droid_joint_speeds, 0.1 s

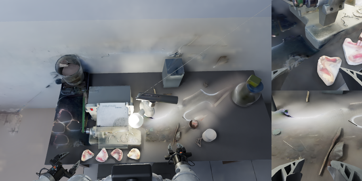R joints -151 -101 108 -136 -5 15 25, 235 -245 65, 80 7 -59, 10 -100 2, 39. L joints 156 -70 -135 -115 -21 -4 -57, 173 345 91, 67 -47 -58, -57 -82 -1, 74. Camera 32 -14 1251, 44 -1 -90, -2 -100 0

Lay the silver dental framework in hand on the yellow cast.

[0.06, -0.01, 0.25, 0.14, 0.65, 0.08, -0.64, 0.41, 0.00, 0.00, 0.00, 0.00, 0.00, 0.00, 0.00, 0.06]
